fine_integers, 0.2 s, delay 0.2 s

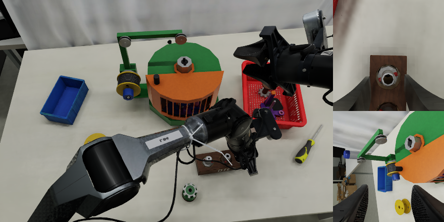R 331 -146 338, 58 65 -49, -14 -51 -85, 45. L 244 -194 78, 6 -36 -93, -98 -21 2, 33. Camera -6 8 716, 51 1 -86, -1 -100 -2
33082,-14628,33755,-20702,5214,-5735,4452,24409,-19392,7777,22272,-17996,4073,3281

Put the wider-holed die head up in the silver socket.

33082,-14628,33756,-20696,5228,-5743,4468,24498,-19941,5743,22965,-17718,3878,3416
